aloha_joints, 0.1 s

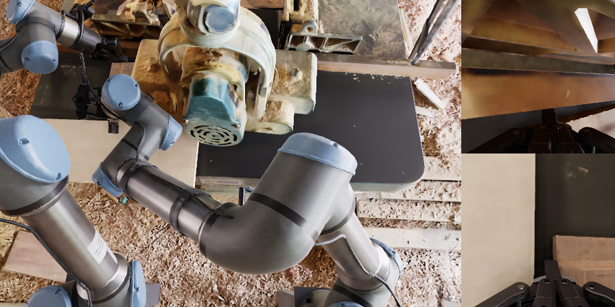R joints -31 -126 -82 -32 91 -36, 528 301 24, 25 43 -87, 96 1 28, 0. L joints -69 -122 -82 -68 56 18, 732 303 22, 17 -54 -82, 0 -84 55, 0. Camera 103 -94 878, 35 4 -94, 5 -100 -3
[-1.211, -2.132, -1.424, -1.188, 0.971, 0.307, 0.00, -0.537, -2.190, -1.436, -0.566, 1.583, -0.621, 0.00]

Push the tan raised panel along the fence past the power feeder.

[-1.206, -2.137, -1.421, -1.194, 0.974, 0.313, 0.00, -0.538, -2.200, -1.434, -0.556, 1.585, -0.617, 0.00]
